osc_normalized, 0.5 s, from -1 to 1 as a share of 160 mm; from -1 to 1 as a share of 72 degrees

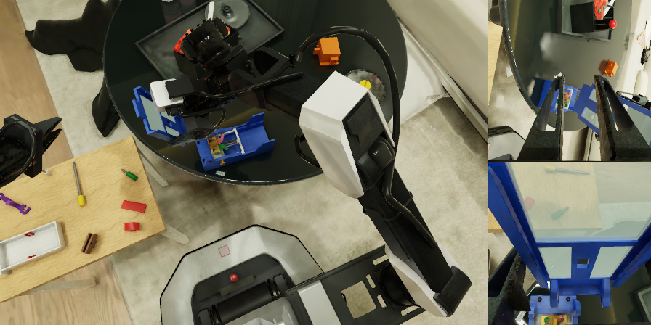R 468 0 225, 15 82 -56, 98 -5 19, 84. L 513 184 257, 61 -57 -56, 21 -56 80, 25. Camera 157 -33 742, 31 -13 -94, -39 -92 0

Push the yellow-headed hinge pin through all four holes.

[-0.033, -0.150, -0.091, 0.013, 0.110, -0.016, -0.40, 0.010, 0.341, -0.790, 0.406, -0.175, -0.044, 0.51]
